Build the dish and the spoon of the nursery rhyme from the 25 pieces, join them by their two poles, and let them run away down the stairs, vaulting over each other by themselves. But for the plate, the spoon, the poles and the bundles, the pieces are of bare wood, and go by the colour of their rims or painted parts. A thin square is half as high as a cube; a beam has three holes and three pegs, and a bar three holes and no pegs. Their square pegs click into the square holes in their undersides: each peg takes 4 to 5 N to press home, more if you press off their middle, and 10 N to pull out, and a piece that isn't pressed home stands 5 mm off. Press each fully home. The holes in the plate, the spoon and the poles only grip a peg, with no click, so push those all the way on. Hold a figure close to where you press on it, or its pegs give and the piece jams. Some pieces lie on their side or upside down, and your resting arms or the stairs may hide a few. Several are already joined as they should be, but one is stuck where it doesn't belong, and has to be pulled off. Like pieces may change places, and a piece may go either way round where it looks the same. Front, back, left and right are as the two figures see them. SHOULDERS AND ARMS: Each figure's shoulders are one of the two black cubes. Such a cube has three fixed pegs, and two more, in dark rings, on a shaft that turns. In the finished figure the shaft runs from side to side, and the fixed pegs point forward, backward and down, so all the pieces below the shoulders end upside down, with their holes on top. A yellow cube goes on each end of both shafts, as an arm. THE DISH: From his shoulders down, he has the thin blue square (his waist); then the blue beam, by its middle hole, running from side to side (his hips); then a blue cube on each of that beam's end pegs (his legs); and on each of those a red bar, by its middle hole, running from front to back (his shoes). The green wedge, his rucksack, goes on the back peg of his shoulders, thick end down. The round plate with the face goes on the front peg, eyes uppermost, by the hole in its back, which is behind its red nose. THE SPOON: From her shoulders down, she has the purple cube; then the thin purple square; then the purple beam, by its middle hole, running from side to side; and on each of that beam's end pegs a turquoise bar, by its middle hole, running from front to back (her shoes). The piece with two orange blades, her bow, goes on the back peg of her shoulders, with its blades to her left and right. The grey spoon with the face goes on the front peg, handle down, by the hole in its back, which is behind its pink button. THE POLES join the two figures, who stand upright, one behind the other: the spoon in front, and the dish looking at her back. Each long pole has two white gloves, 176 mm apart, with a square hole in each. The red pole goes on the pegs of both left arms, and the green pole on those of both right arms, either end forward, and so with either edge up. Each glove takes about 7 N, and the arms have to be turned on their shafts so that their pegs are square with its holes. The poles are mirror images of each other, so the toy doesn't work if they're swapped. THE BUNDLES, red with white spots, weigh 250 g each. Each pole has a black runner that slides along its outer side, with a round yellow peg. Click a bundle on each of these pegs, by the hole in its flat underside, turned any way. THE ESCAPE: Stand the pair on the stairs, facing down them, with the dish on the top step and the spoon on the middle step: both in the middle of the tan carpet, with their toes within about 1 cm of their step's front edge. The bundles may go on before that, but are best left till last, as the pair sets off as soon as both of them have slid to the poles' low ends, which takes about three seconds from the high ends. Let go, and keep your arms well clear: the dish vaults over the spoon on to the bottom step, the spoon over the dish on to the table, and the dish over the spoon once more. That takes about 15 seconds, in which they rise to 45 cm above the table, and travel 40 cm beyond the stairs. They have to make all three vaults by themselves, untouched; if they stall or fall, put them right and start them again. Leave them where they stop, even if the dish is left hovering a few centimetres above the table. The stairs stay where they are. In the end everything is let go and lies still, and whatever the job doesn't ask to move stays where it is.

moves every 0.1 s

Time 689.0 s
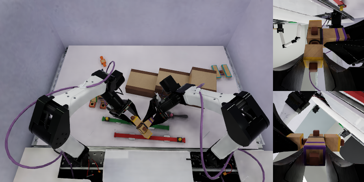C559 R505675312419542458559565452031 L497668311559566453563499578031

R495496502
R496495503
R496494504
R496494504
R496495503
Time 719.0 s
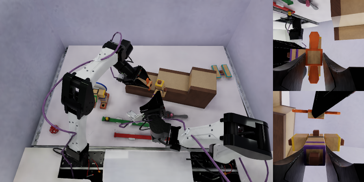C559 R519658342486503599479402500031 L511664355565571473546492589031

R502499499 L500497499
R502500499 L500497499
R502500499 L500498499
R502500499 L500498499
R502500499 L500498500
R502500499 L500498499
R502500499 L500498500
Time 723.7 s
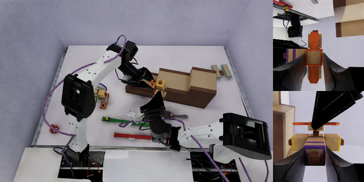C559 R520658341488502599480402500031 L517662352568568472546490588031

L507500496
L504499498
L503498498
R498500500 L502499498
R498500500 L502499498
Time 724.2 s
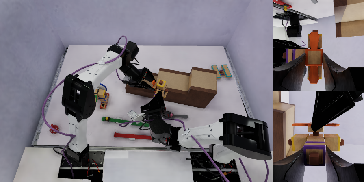C559 R521658341489502599480402500031 L518662351568568472546490588031

R498500500 L502499498
R498500500 L502498498
L501499498
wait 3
L501499499
L503500499
R491500499500496500490 L510494493499503498490
R484501499499492499490 L517488486499507495490
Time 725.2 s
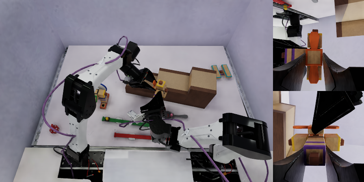C559 R520658341488502599480402500031 L519662351568568472546490588031

R477502498499488499490 L521483482499509492490
R470503497499484499490 L524479478498512490490
R468504496498483498490 L524478478498511489490
R466505496498482498490 L524478477497512488490
R466507496498482497490 L524480477496511488490
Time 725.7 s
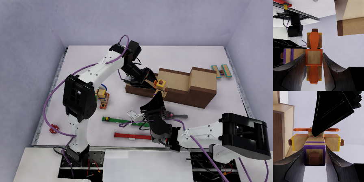C559 R520658341488501599480402499031 L520661350567568472548489587031

R467507496498482498490 L524480477496511488490
R474506497498486498490 L519485483496508491490
R479506498498489498490 L515489487497506493490
R484505499498491499490 L512493490497504494490
R484505499498491498490 L512493489497504494490
R487505500498493499490 L510495491497503496490
R490504500498495499490 L508498493497502497490
R492504500498496499490 L506499495497501498490
R494504500499497499490 L504501496498500498490
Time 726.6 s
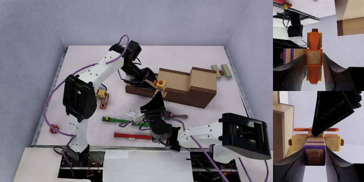C559 R520658341488501599480402499031 L520661350567568472547489587031

R497503501499498499490 L503502498498499499490
R499502501499500499490 L501503500499499500490
R500501501 L500503501
L500503501
L501503501
L501503500
L501503500
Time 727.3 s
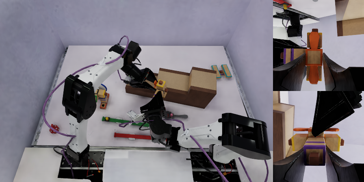C559 R520658341488502599480402499031 L520661350568568472547490588031

L501503501
L501502501
hold
hold
hold
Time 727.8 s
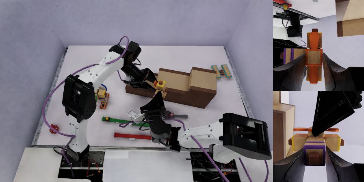C559 R520658341488502599480402500031 L520662350568568472546490588031

hold
hold
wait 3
R499500500500500500515
R499500500500500500515
R499500500500500500515
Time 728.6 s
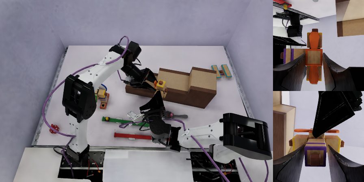C559 R519659341486503599478402500044 L520662350568568472547490588031

hold
R503497500501503502500
R504497500501503502500
R503497500501503502500
R503497501501503502500 L500502500
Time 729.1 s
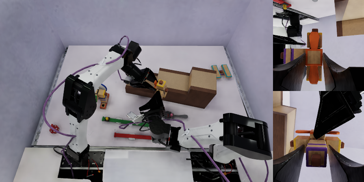C559 R519659341485503599477403500045 L520662350568568472547490588031

R503497501501503502500
R505497498501503502500
R506497495501502502500
R511497489501502502500
R516497484501503502500
R526498475500503501500
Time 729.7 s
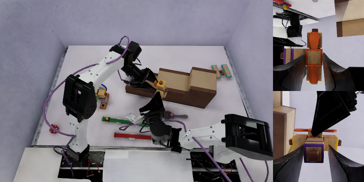C559 R519658339484503599479402499045 L520662350568568472547490588031

R534501469500504500500
R539506470499503495500 L495500501500499501490
R540510473499503489500 L490500502501499501490
R534515486498502482500 L480500507504498502490
R528519495497502477500 L472500510507498503490
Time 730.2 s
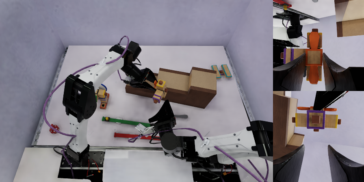C559 R528657328481505598475403500045 L519662351568568472547490588031

R521524504495501474500 L462502519511496504490
R517529508494499472500 L455503523515496506490
R513525507494499477500 L461503518514497506490
R512523509492499479500 L461501518516497507490
R512523508490498480500 L460502518517497508490
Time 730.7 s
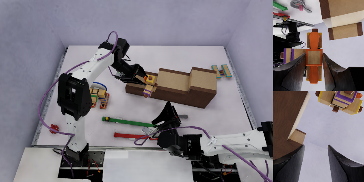C559 R532665330481519596450414508045 L508664360567572482542483589031

R510517508492499484500 L465502515516498508490
R511517507489499484500 L465505516515497509490
R511519507487500484500 L467507515514496509490
R514520506482501484500 L473509511512496508490
R516521504480502485500 L476509509510495507490
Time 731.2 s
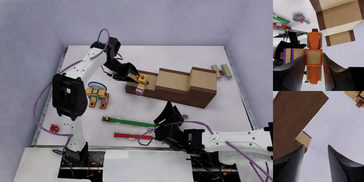C559 R535671333485539591436426521045 L499667365564577491540478589031

R517521500477503486500 L483504507509496506490
R517520497476504487500 L488500505508498505490
R515519495475505488500 L490497504508498504490
R514519493475506487500 L491496503507498504490
R512519492475506486500 L491496503507498504490
